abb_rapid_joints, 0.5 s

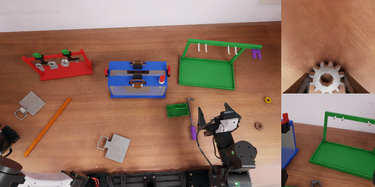R joints -3 1 0 -5 -9 -7, 243 -237 167, 99 9 -12, 11 -99 10, 91. L joints 61 106 58 -26 4 16, 183 569 15, 20 21 -96, 72 -69 0, 38. Camera 72 27 797, 35 -1 -94, -4 -100 0
T_ROB_R: MoveAbsJ [-3.4,1.2,0.1,-5.5,-8.7,-6.9], vmax, fine, tool0;
T_ROB_R: g_MoveTo 91.2;
T_ROB_L: MoveAbsJ [60.7,105.5,58.1,-26.2,4.2,15.6], vmax, fine, tool0;
T_ROB_L: g_MoveTo 38.1;

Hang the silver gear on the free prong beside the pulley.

T_ROB_L: MoveAbsJ [54.6,91.1,49.5,-23.4,8.1,11.5], vmax, fine, tool0;
T_ROB_L: g_MoveTo 0.0;
